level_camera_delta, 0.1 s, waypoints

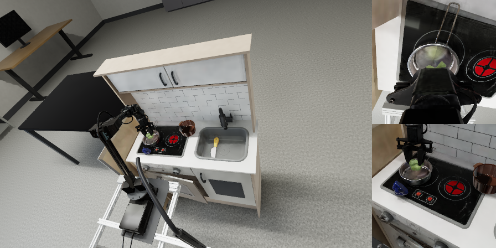R -443 703 639, 1 97 -23, 100 -1 1, 27. Camera 766, -24 72 66, 95 32 0

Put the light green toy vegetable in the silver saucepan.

R499524497497504500473
